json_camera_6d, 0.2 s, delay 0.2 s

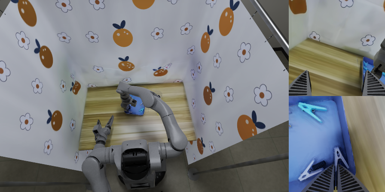R -159 133 1486, -2 54 84, -33 79 -52, 4. L -318 187 1308, -4 -61 79, 93 -31 -19, 119. Camera 1385, -1 -48 -88
{"right": {"position": [-0.159, 0.133, 1.486], "rotation": [0.944, 0.288, -0.162, -0.330, 0.789, -0.519], "gripper": 0.004}, "left": {"position": [-0.318, 0.187, 1.308], "rotation": [-0.362, -0.733, -0.576, 0.932, -0.308, -0.193], "gripper": 0.119}}

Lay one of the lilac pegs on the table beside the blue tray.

{"right": {"position": [-0.157, 0.130, 1.480], "rotation": [0.944, 0.285, -0.165, -0.328, 0.790, -0.517], "gripper": 0.000}, "left": {"position": [-0.318, 0.187, 1.308], "rotation": [-0.362, -0.733, -0.576, 0.932, -0.308, -0.193], "gripper": 0.119}}
